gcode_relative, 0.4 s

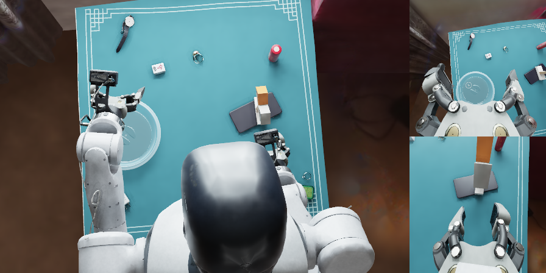R 295 -177 87, 78 6 -62, 12 -99 5, 60. L 453 239 271, 78 -13 -61, -15 -99 2, 121. Camera 81 35 1677, 15 -1 -99, -8 -100 0

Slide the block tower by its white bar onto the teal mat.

T1 G91 G1 X2.1 Y0.5 Z-13.2 A0.0 B0.1 C0.0 S55.8
